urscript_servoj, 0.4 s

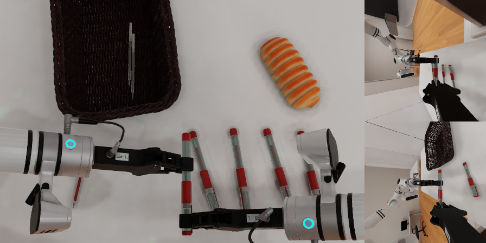R joints 10 94 -124 -81 118 57 -14, 214 -1 138, -1 92 -38, 1 -38 -92, 13. L joints -26 -97 -61 -61 57 -65 195, 294 9 138, 1 -92 -38, -1 38 -92, 12. Camera 150 -2 848, 28 2 -96, 2 -100 -1
servoj([0.1832, 1.6471, -2.1673, -1.4106, 2.0599, 0.9998, -0.2357]) # right
rq_move(201) # right
servoj([-0.4591, -1.6928, -1.0656, -1.0698, 0.9960, -1.1287, 3.4048]) # left
rq_move(207) # left

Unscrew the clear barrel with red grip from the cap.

servoj([0.2952, 1.4936, -2.2966, -1.7119, 1.7974, 0.7683, 0.2326]) # right
rq_move(255) # right
servoj([-0.5300, -1.5514, -0.9529, -1.3654, 1.1725, -0.9334, 3.0273]) # left
rq_move(255) # left
